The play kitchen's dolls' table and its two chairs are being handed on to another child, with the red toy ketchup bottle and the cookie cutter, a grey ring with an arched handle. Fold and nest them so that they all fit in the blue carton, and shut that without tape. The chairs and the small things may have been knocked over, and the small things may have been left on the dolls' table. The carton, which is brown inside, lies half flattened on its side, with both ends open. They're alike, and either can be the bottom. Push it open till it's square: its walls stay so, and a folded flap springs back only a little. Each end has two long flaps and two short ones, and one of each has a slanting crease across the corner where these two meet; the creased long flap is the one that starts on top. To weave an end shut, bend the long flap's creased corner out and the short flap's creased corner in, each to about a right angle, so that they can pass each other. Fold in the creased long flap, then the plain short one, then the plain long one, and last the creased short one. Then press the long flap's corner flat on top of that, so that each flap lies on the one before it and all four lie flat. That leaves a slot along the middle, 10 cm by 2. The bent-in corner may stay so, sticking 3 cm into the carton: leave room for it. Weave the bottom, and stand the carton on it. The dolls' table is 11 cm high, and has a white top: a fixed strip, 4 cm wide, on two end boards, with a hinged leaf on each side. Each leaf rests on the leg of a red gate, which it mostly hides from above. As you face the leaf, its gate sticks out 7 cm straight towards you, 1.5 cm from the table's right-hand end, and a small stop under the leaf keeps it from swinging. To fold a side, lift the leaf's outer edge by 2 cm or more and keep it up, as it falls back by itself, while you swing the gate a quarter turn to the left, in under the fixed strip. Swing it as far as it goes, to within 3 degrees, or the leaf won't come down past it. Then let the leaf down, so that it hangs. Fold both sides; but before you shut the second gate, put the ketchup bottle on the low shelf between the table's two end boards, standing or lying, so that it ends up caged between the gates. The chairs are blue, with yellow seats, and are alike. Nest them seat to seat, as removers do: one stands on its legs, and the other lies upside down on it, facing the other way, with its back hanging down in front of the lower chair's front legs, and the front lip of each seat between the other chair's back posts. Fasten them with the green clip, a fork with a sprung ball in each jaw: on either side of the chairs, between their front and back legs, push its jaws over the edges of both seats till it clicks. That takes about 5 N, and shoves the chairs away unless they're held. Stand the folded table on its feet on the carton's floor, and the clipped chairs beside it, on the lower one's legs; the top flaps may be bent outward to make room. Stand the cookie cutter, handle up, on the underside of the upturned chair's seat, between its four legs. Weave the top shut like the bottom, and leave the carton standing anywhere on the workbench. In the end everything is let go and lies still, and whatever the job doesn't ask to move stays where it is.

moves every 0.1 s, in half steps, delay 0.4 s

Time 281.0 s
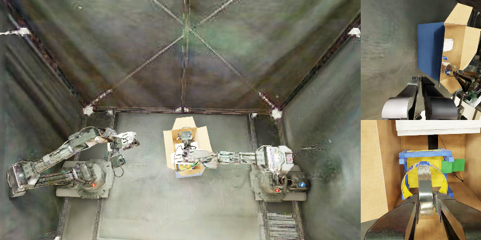C564 R509763324494597523599503514012 L454744335557582509581443512000

R500536500
R500536498
R500538498
R500534498
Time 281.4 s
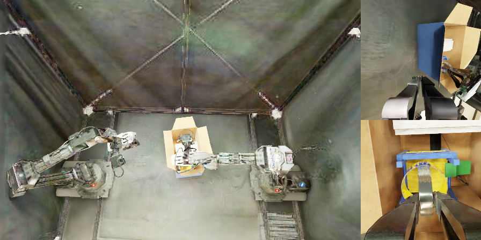C564 R509769324492597523599505514012 L454744335557582509581443512000

R502534498
R502532498
R500530498
R502526500
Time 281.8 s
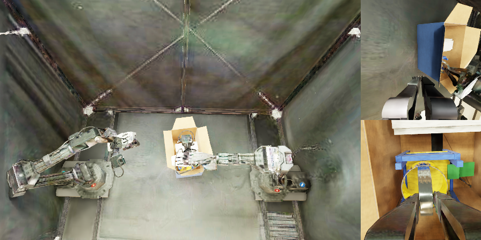C564 R509772324491597523599505514012 L454744335557582509581443512000

R502522500
R504520498
R502520498
R502518500
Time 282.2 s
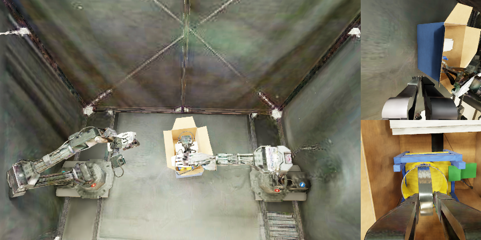C564 R509774324491597523599505514012 L454744335557582509581443512000

R500514500
R500508500
hold
hold
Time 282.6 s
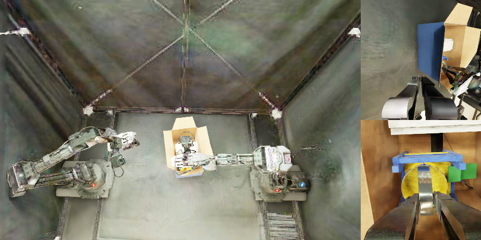C564 R509775324492597523599505514012 L454744335557582509581443512000

hold
hold
R500500498500500500517 L528510499500500500540
R502500500500500500517 L556520500500500500540
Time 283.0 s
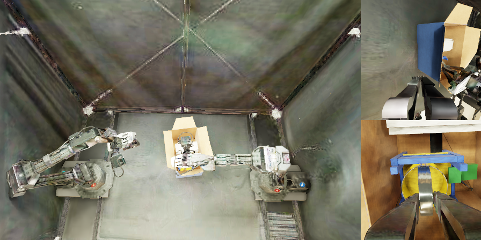C564 R509776324493597523599504514012 L454744335557582509581443512000

R500500500500500500513 L568524499500500500539
R500486496 L574520500502502500519
R501472494 L576520502502502498506
R501466492 L572518502
R497444490 L574516502
R496428485 L578516502
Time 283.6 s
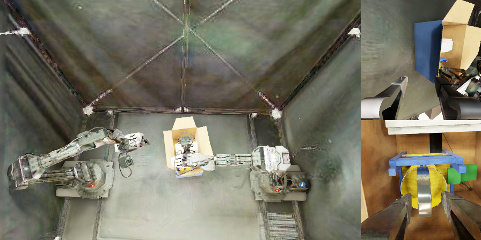C564 R509777324494597523599503514028 L462748335556583509582444512046

R495422487 L574516500
R497414486501486506500 L546504499
R502402482503474506500 L522494498
R501422486503480508500 L508488501
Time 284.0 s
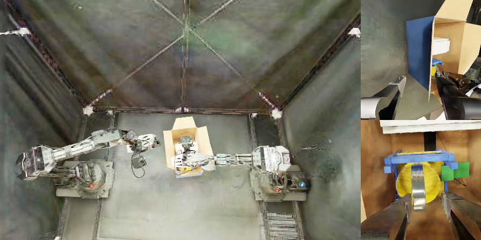C564 R511773323497597523599501513028 L475753336555583508582444512049

R504440484505474509500 L504488498
R506448485507464509500 L504488500
R512452483509456507500 L504488498
R516458482509454507500 L502490500
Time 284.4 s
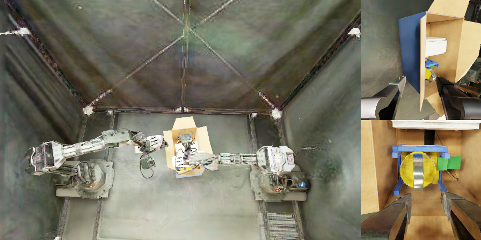C564 R511762321494597523598501521028 L482756336555583508582444511049

R516464484509452507500 L502492498
R516466484511454507500 L500494498
R516472484512454505500 L500496500
R518474482512454505500 L500496500
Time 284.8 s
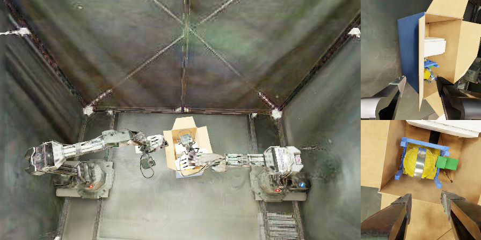C564 R512755319487596525591502542028 L483755336556583509582444512049

R518478482514454505500
R518478484514454505500
R518484482514454505500
R518486484514456505500
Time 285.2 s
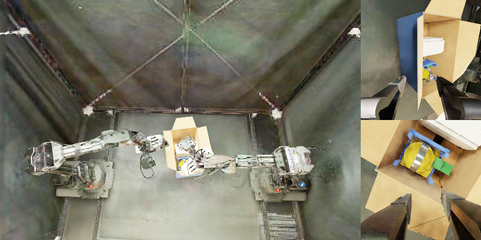C564 R515751317478594526575499566028 L483754336556582509581443511049

R518490484515456506500
R518490482515456506500
R518494482518456504500
R520496482518456504500
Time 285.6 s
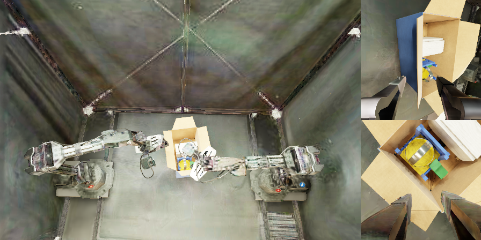C564 R519749315469591526554494584028 L483754336556582509581443511049

R520500482518456504500
R518502482517456506500
R518506480517456506500
R518508480517456506500
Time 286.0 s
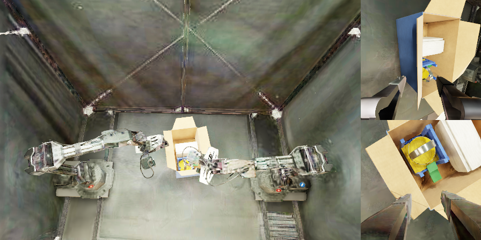C564 R522748313460588526530485594028 L483754336556582509581443511049

R518512482518460504500
R514512483516466504500
R512512485514472503500
R509512487512476503500
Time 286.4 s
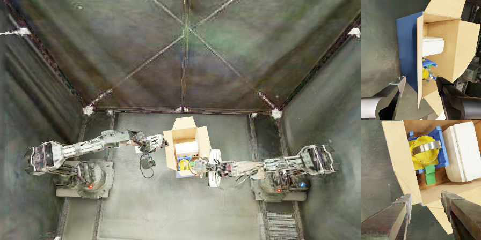C564 R526749310452584524504474597028 L483754336556582509581443511049

R507512489510478503500
R507512487508478501500
R507514489508478501500
R505510488506484503500
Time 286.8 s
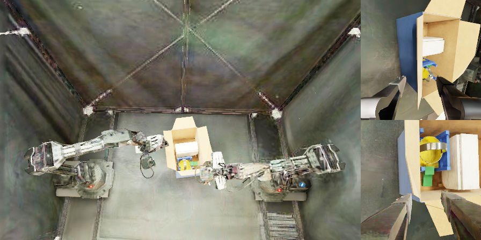C564 R529751309446581523485464592028 L483754336556582509581443511049

R501506490502492502500
R499504492
R497502492
R499504494
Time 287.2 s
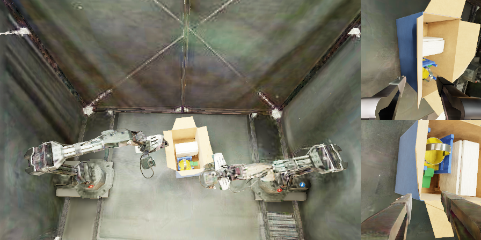C564 R531753308442579521474458587028 L483754336556582509581443511049

R499504494
R499502494
R498502496
hold
hold
